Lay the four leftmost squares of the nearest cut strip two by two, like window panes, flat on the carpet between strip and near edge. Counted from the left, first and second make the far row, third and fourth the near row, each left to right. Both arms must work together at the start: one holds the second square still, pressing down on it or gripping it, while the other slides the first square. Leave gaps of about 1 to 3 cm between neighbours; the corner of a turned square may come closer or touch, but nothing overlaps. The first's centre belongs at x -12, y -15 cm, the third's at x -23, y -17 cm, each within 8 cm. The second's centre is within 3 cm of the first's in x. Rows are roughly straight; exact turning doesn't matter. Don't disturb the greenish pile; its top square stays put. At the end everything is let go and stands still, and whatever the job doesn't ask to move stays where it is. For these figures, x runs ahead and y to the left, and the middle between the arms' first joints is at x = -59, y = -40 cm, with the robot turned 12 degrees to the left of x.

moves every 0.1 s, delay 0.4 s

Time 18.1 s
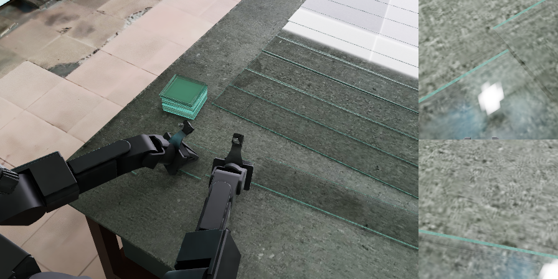C548 R519757461520558579596502474008e502713348 L491757468570560538547501412009e389718414

R481515470496498500500 L475514477499503502500
R482514470497498500500 L476513476498504502500
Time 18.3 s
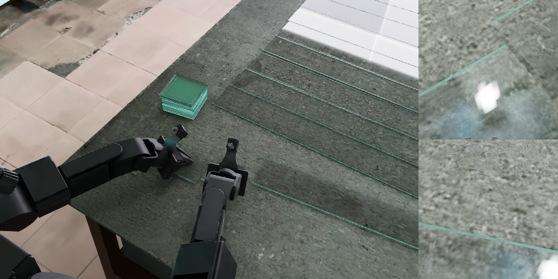C548 R515757457520558578596502474008e501716343 L487757464571560536544501410009e384721413

R481514464496499499500 L473513472498505502500
R483514469496498499500 L474514477499503502500
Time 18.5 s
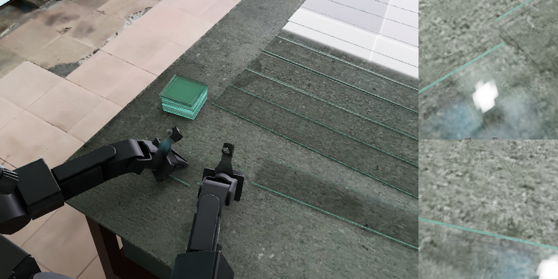C548 R512757452521559578596501473008e500719338 L484757461572560533541501409009e380722411

R481513470496498500500 L479513481498503503500
R480513465496499500500 L482513481497503503500
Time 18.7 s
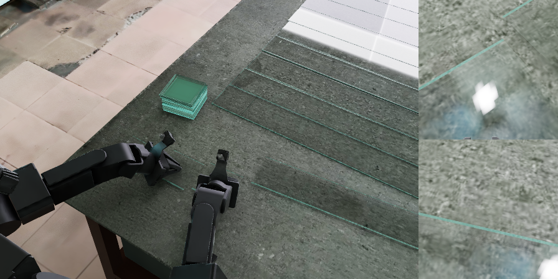C548 R509757448520559578597502474008e499722333 L480757458573560532539502408009e374724410

R482513469496498499500 L484513484498502502500
R482512470496498499500 L489507488498501502500
